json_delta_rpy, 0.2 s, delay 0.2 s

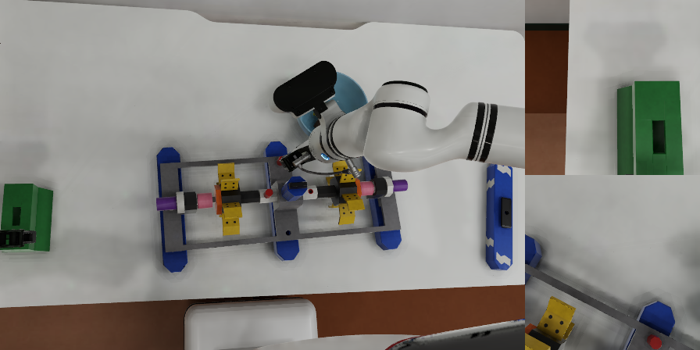R 365 1 142, 15 9 -98, 56 -83 1, 27. L 239 473 105, 14 0 -99, -1 -100 0, 57. Camera 153 197 892, 23 -17 -96, -5 -98 17

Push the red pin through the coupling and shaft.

{"right": {"position": {"x": 2.7, "y": 2.0, "z": -23.6}, "grip": 0.47}, "left": {"rotation": {"roll": 0.1, "pitch": 0.1, "yaw": -0.1}}}
